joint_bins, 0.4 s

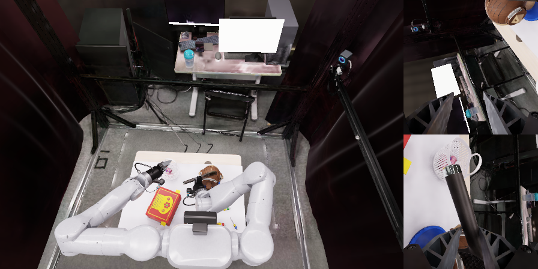R joints -2 -76 -43 -117 80 40 -66, 385 49 256, 77 27 -59, 62 -5 78, 20. L joints -8 0 39 -119 31 -3 9, 437 198 378, 74 -59 -32, -12 36 -93, 36. Camera -105 -16 1518, 54 3 -84, 4 -100 -1

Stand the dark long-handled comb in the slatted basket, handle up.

127 127 128 127 131 126 127 0 128 128 128 128 128 128 128 116
